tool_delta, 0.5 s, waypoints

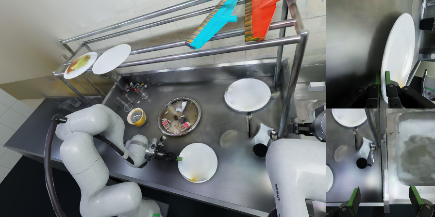R 256 557 278, 15 88 46, 95 0 -30, 88. L -289 965 459, 82 54 -17, 51 -83 -22, 11. Camera 959, -29 69 66, 92 39 0

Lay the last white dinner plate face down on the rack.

R500500500500500500501 L508576450496500500490
